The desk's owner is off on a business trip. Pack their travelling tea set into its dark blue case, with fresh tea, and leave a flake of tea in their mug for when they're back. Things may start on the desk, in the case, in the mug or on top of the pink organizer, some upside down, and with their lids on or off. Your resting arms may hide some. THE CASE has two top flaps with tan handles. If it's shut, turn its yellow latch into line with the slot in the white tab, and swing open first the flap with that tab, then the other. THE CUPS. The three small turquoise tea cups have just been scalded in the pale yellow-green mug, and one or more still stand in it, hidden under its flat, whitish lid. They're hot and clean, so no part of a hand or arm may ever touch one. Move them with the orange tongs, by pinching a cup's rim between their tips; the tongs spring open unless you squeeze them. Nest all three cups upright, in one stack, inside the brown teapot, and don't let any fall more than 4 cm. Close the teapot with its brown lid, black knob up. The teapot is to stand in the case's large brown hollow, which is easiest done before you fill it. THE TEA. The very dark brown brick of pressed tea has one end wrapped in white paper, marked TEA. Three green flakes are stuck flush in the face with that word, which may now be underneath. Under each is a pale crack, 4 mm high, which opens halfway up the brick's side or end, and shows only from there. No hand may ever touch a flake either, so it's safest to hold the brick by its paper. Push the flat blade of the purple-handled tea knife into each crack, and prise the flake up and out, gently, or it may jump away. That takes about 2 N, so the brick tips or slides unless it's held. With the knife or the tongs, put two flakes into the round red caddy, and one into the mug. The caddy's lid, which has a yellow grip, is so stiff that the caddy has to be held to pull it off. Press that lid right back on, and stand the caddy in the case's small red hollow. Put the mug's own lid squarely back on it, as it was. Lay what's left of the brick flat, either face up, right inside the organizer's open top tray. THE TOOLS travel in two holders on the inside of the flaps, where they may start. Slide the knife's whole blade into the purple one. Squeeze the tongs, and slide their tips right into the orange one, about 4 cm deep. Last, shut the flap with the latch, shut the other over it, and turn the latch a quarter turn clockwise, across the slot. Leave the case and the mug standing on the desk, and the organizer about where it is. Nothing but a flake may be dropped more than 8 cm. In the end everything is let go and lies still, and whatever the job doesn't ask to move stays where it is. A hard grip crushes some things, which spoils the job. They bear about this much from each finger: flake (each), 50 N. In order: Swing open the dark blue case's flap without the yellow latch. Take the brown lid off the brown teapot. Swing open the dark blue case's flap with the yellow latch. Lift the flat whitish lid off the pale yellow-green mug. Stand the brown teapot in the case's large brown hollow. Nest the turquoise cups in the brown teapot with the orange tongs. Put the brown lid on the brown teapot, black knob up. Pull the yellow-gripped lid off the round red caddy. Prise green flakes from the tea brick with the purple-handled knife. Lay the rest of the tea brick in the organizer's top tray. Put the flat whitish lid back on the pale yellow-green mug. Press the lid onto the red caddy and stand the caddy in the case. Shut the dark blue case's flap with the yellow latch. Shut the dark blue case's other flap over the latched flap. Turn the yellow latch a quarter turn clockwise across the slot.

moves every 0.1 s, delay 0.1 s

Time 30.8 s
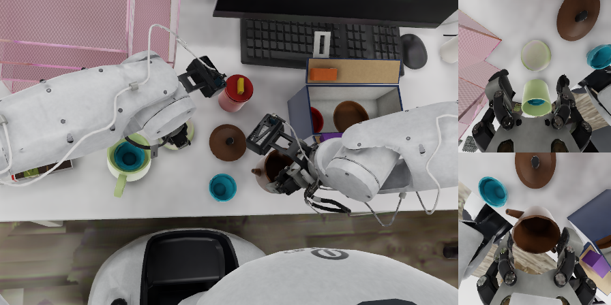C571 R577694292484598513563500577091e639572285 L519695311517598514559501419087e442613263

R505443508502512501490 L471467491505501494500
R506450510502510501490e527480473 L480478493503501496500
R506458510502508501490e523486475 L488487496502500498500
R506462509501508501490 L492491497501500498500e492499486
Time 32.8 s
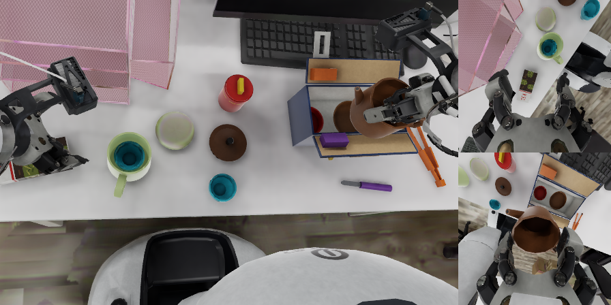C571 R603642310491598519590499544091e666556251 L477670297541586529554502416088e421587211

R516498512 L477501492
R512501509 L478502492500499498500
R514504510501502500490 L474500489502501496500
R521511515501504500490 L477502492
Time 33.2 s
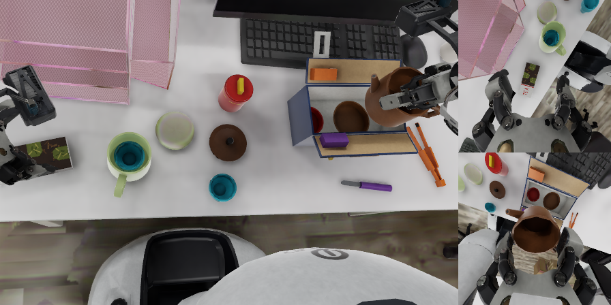C571 R610642315492598519591500541091e668559250 L467669293546583531553502415088e422583204

R524517517500503500490 L491502497e501493499
R523524515500503501490 Le500494503
R520528513500503501490 L499502499
R519530511499503500490 L499502499
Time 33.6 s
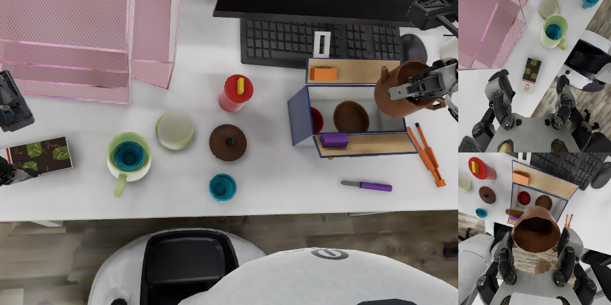C571 R619649321492598521593499537091e670562251 L463670292547583532553502415088e422581202

R512518507
R508521504e504512505
R507526506501501501490e504514507
R507528504
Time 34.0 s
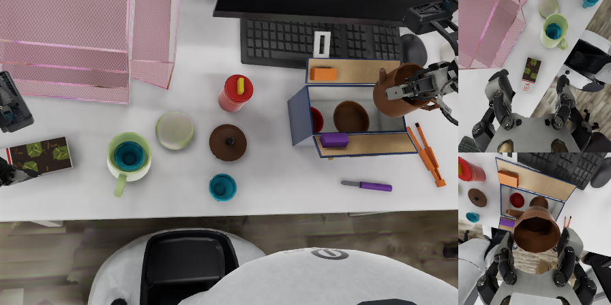C571 R624659325493598521594499535091e671566253 L463670292547583531553502415088e422581202

R506522503499502500490
R504513502
R502511502
R501511502
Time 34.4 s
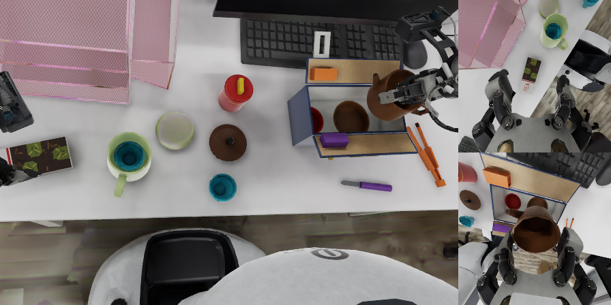C571 R626666326493598520594500533091e671569256 L463670292547583531553502415088e422581202

R501511501
R502509501
R501507501
R501506501
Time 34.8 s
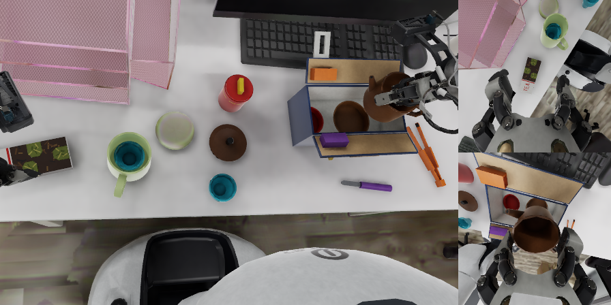C571 R627670326493598520594500533091e671570257 L463670292547583531553502415088e422581202

R501506501
R501506501
R501506501
R500503501
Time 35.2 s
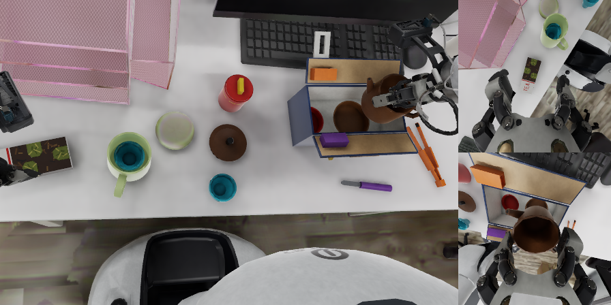C571 R627673326493598520594500533091e671571258 L463670292547583531553502415088e422581202

hold
hold
hold
R500511501
R501521501
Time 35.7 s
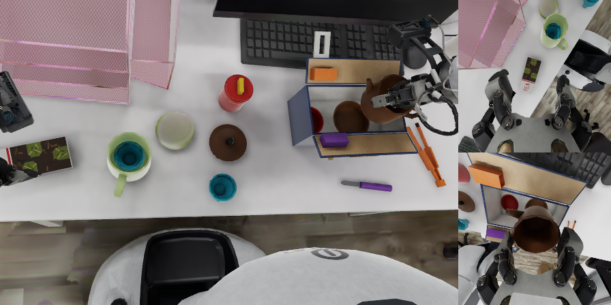C571 R627674326493598520594500533091e670572259 L463670292547583531553502415088e422581202

R501531499
R501536499
R500528497
R500525498
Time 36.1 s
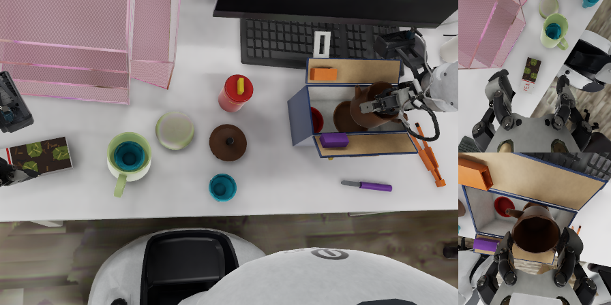C571 R628687326493598520594500533091e669576264 L463670292546583531553502415088e422581202

R500525500
R500524499
R500514499
R499511500
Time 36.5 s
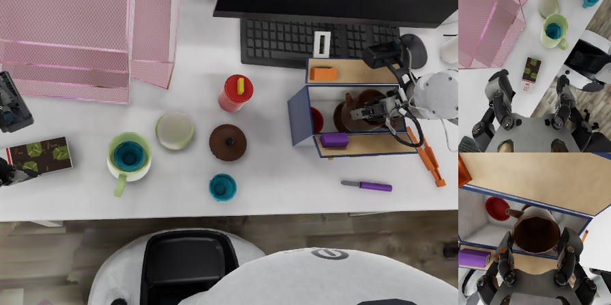C571 R628695326493598520594500533091e667579267 L463670292546583531553502415088e422581202

R499511501
R500512499
R500507500
R499506500
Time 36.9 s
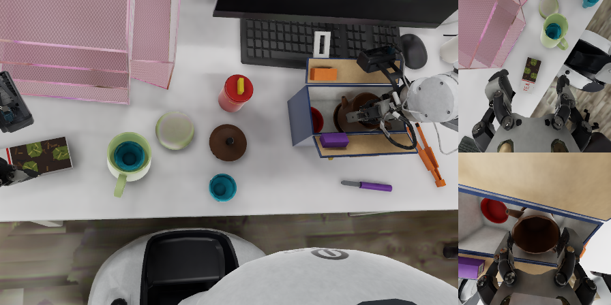C571 R628699326493598520594500533091e667581268 L463670292546583531553502415088e422581202

R499506501
R499507500
R499507501
R499507501
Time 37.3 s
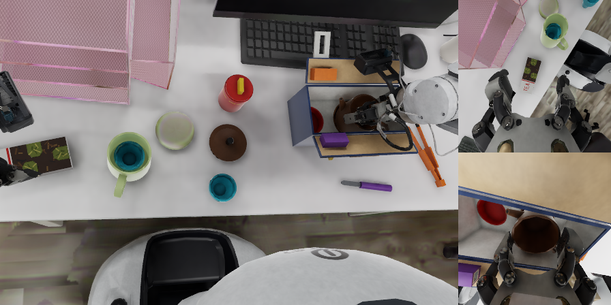C571 R628701326493598520594499533091e666583269 L463670292546583531553502415088e422581202

R500504500e502506499
Re503504498
hold
hold
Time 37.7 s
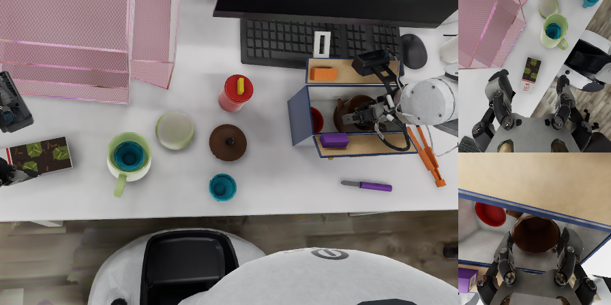C571 R628703326493598520594500533091e666584270 L463670292546583531553502415088e422581202

hold
R500500500500501500514
R500500500500501500514
R499500500500500500511
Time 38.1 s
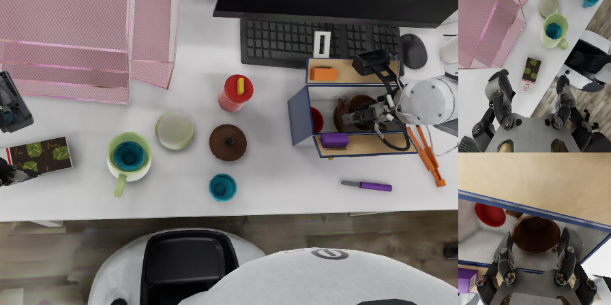C571 R628703326493598520594499533097e666584270 L463670292546583531553502415088e422581202

hold
hold
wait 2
R500491499
R501482498
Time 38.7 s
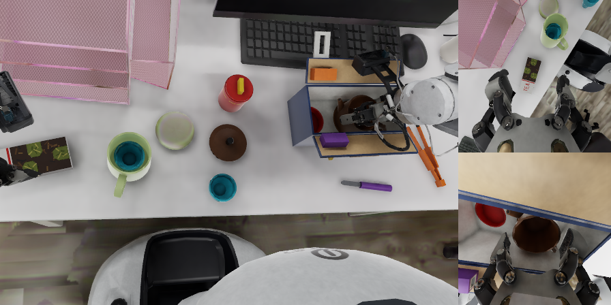C571 R627702326493598520594500533103e666584269 L463670292546583531553502415088e422581202

R502475500
R502473500
R501483501
R501494501
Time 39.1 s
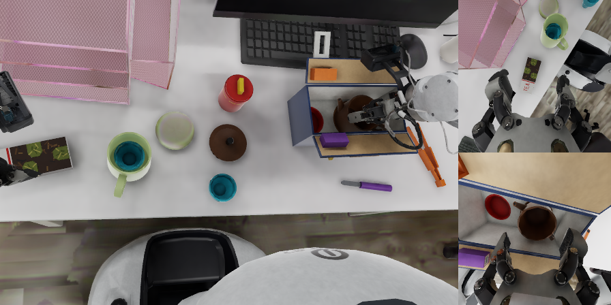C571 R627693325493598520594500533103e669580266 L463670292546583531553502415088e422581202

R501499500
hold
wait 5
R501487499500500501500
R502475498500501502500
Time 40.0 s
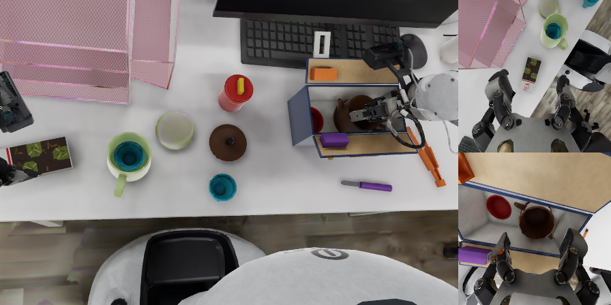C571 R628692325493598520594500533103e670580264 L463670292546583531553502415088e422581202

R504476505502504509500
R507483510502507516500
R512490511502510517500
R513492511502511517500
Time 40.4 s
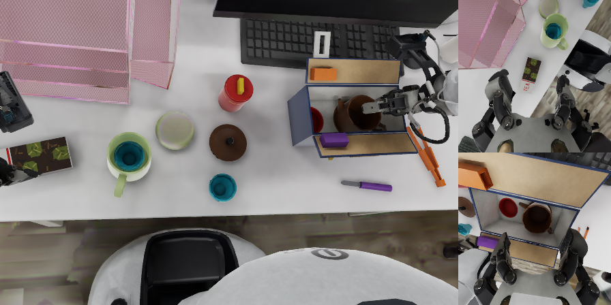C571 R629684327480596522595514527103e675581256 L463670292546583531553502415088e422581202

R512493510502511517500
R513493510503511516500
R513494509503512515500
R514495508502513515500
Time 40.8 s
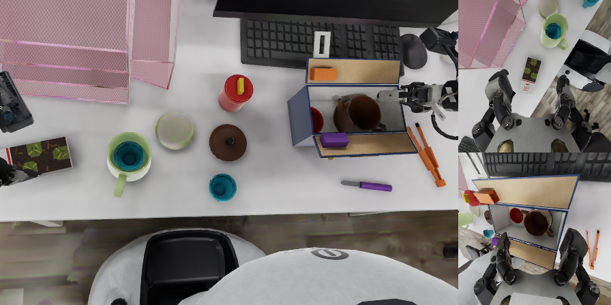C571 R633682330462588529592536513103e680587247 L463670292546583531553502415088e422581202

R514496507502513515500
R515497506502513515500
R516498504501514514495
R517499503501514513495
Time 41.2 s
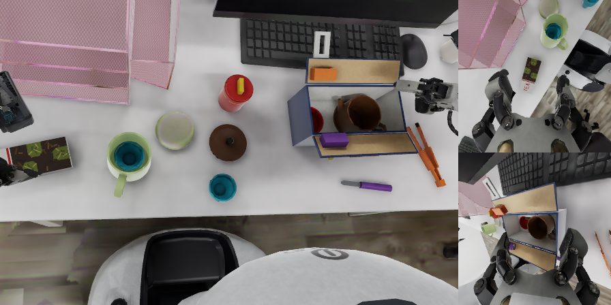C571 R638679333450577539583555497103e683593240 L463670292546583531553502415088e422581202

R515499501501514513493
R516499500501515513495
R516500500501516513494
R516501499500516512500
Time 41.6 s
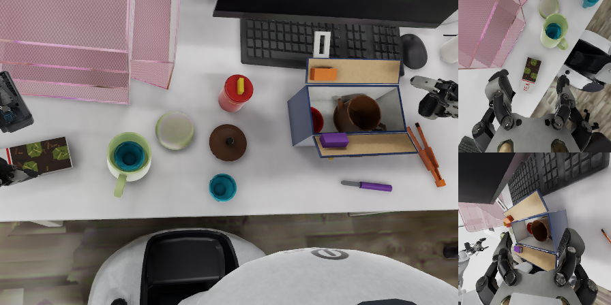C571 R644678334445566551569570482095e685599232 L463670292546583531553502415088e422581202

R516502497499516512494
R515502497499516512495
R514503496499516511494
R513503495499516510500
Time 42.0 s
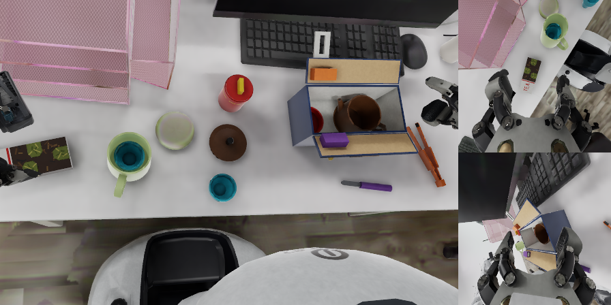C571 R650679334448558563550580467088e685605223 L463670292546583531553502415088e422581202

R513503494498517510494
R513503494498517511500
R512504494498516510494
R513506493497516510500
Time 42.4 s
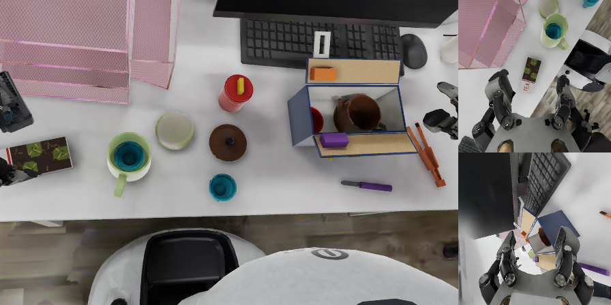C571 R656680332456553573528585455081e683612214 L463670292546583531553502415088e422581202

R512505492496517510494
R512506492496517509500
R510505492496516509494
R510506491495516509500
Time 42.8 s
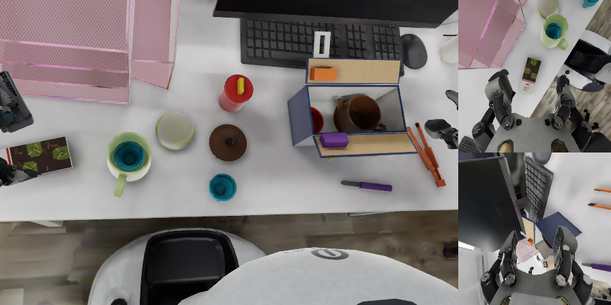C571 R661682329468552579504584446074e680617206 L463670292546583531553502415088e422581202

R510506491494516509494
R510507491494516509500
R510507491494516509494
R510507491493516509495
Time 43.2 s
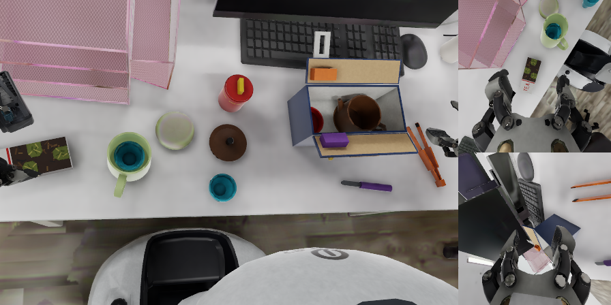C571 R666686325480557580480577440067e677621200 L463670292546583531553502415088e422581202

R509506492493515508494
R509505492493515508500
R509506491492515509494
R508507491492514509495
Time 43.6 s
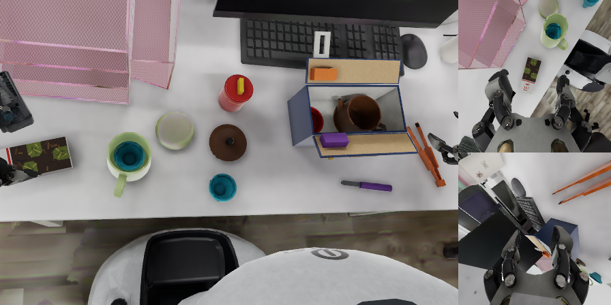C571 R670689321490564576457566439060e674625196 L463670292546583531553502415088e422581202

R508507491491514509494
R508507491491514510500
R508507491491513510495
R509508491490512510500
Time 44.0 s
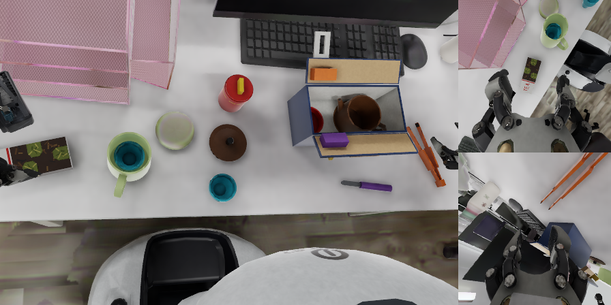C571 R673693317495574568436549441053e672628196 L463670292546583531553502415088e422581202

R510508490489512509500
R509508490489512509500
R508508492490510509500
R508508492491508509500
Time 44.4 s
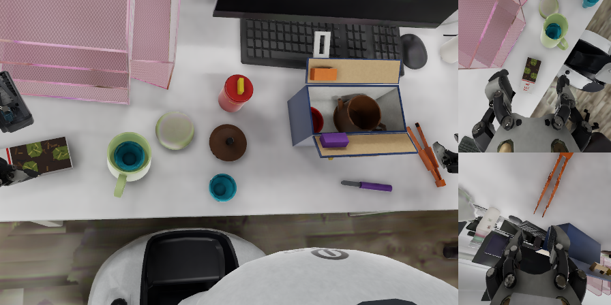C571 R676697312494583556420530448051e673629198 L463670292546583531553502415088e422581202

R507508492491507509500
R506507492492507508500
R506506494494505505500e502501507
R505505495494504504500
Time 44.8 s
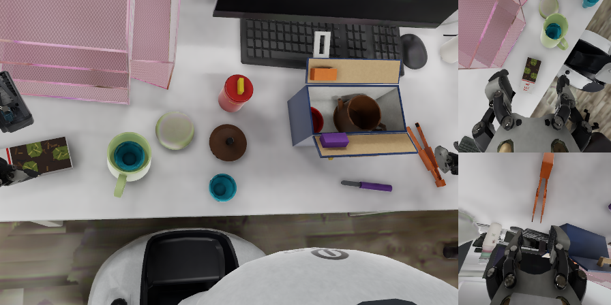C571 R678700309489588546413513453051e674628201 L463670292546583531553502415088e422581202

R503504496495504505500
R504504496495504505500
R504506495495503505500
R504505496496503504500
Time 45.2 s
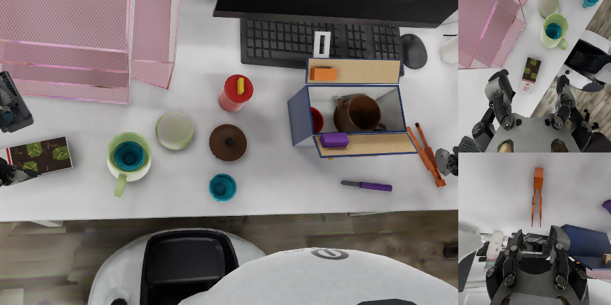C571 R679702307484590540409503458051e675628203 L463670292546583531553502415088e422581202

R503502497497502502500
R501501499
hold
hold
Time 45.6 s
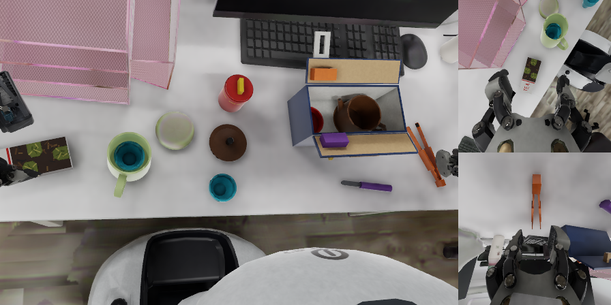C571 R680703306482591537409499459051e676627205 L463670292546583531553502415088e422581202

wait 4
R499508500
R498516501
R499513500
R499511501
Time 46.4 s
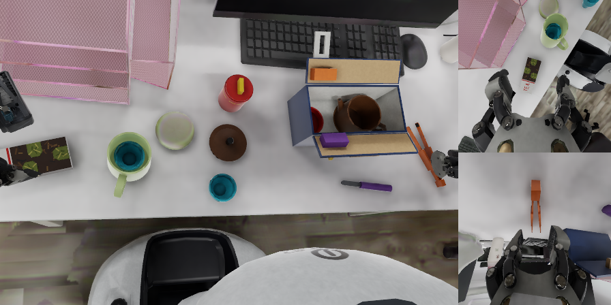C571 R679707306483591537409499459051e676628206 L463670292546583531553502415088e422581202

R499511503
R498511502
R499507502
R499506501
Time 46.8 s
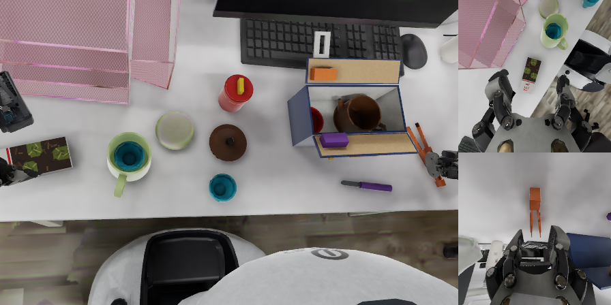C571 R679711307483591537409499459051e676629207 L463670292546583531553502415088e422581202

R500506501
R500507502
R499507502
R499506502
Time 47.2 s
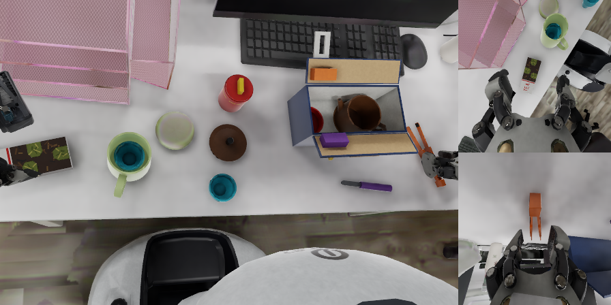C571 R679714307483591537409499459051e676629208 L463670292546583531553502415088e422581202

R500504501501500500466
R500501500501500500466
R499500500500500500478
R499500500500500500495
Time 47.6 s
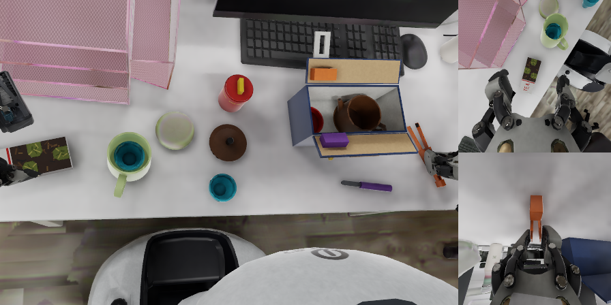C571 R679715308483591538409500459020e676630209 L463670292546583531553502415088e422581202

R499501500
R499500500
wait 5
R500489498500499499500
R499478496500499497500
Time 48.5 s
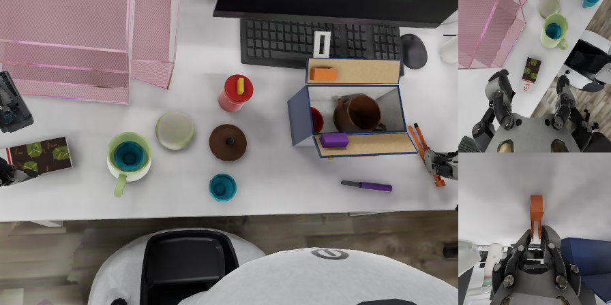C571 R678714308483591538409500459019e675630208 L463670292546583531553502415088e422581202

R497481490502499493500
R494490485504498490500
R489497478505497487500
R485496477506496484500
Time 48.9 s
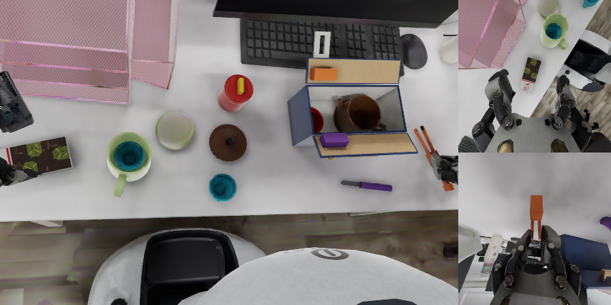C571 R678708303494591541410513458019e673628199 L463670292546583531553502415088e422581202

R480496476507495484500
R478495478508494485500
R477495480508494485500
R475496481508494486500
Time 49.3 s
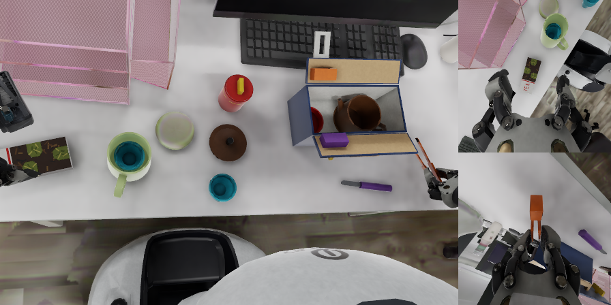C571 R672705296513584552420540455019e666627185 L463670292546583531553502415088e422581202

R473496483509493487500
R474497484509492486500
R474497485508492487500
R473497485508491488500
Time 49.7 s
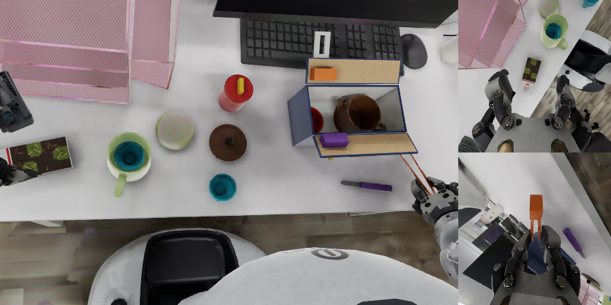C571 R664702290525571566437564456019e661624175 L463670292546583531553502415088e422581202

R474497487509491488500
R475498487509491488500
R475498488509490488500
R476499488509489488500
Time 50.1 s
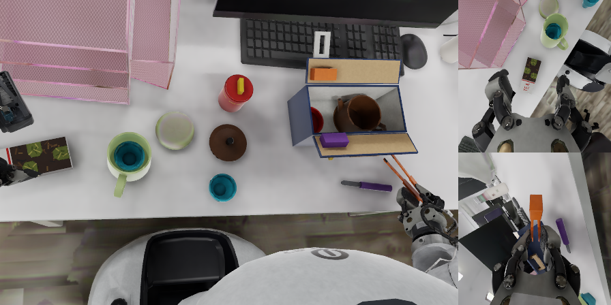C571 R654699287527554580457581460019e658620171 L463670292546583531553502415088e422581202

R477499490509489489500
R478499490509490489500
R478498491509489489500
R477498493509489489500
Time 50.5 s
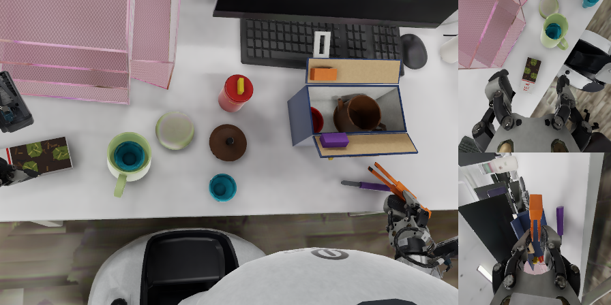C571 R645696283522536591479592468019e655620169 L463670292546583531553502415088e422581202

R478497494509488489500e489507495
R479497494509488489500
R481496495509488489500
R479496496509488490500
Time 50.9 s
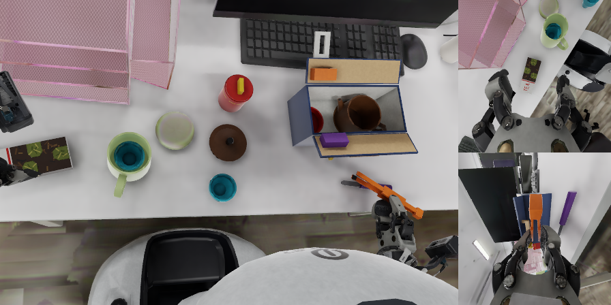C571 R636693281509520598500598480019e652622167 L463670292546583531553502415088e422581202

R479496496509488490500
R479497497509487490500
R480497497509487489500
R481496498509487489500
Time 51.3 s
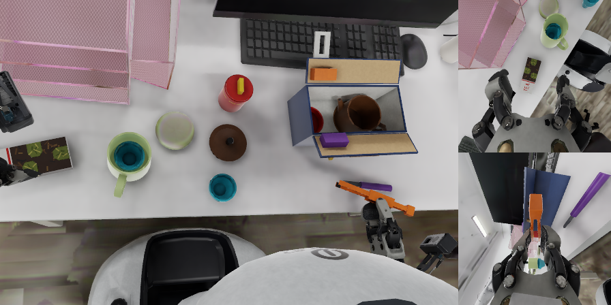C571 R626691279492505600517598496019e650625168 L463670292546583531553502415088e422581202

R481496498509487490500
R481495499509487490500
R481495499509487489500
R482495500509486489500
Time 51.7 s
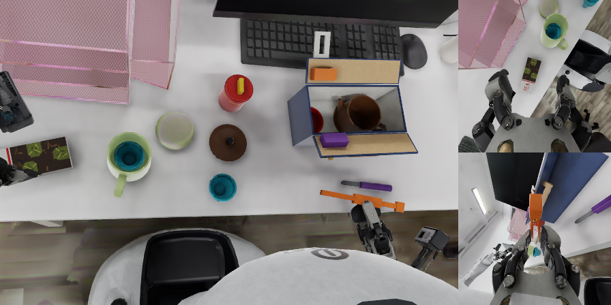C571 R617688278472495596531594514019e650628169 L463670292546583531553502415088e422581202

R482496500508486489500
R482495501508486489500
R481494501508486490500e515503513
R481494501509486489500e519502516
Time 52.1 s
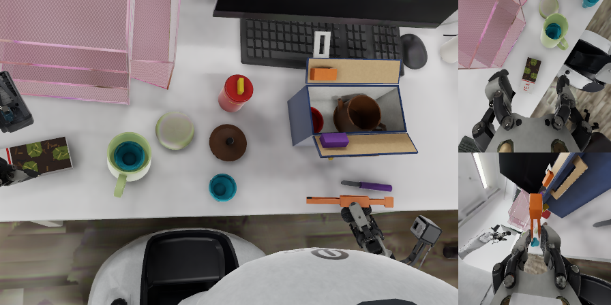C571 R608686277452490587541585533019e651631172 L463670292546583531553502415088e422581202

R480495500508485489500
R481495501508486489500
R481494502508486489500
R481494503508486489500e527496525
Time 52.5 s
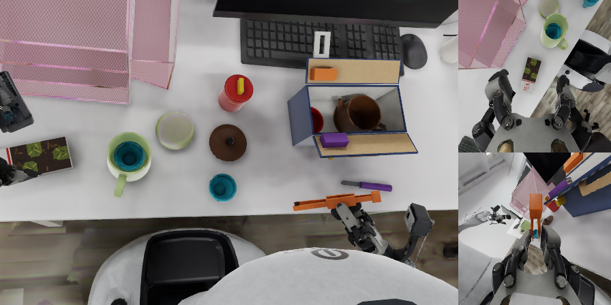C571 R600685276433490573545573551019e657631178 L463670292546583531553502415088e422581202

R481493503508486489500e532493530
R479494501508484489500
R479494502508485489500
R481494504508486488500e523493530
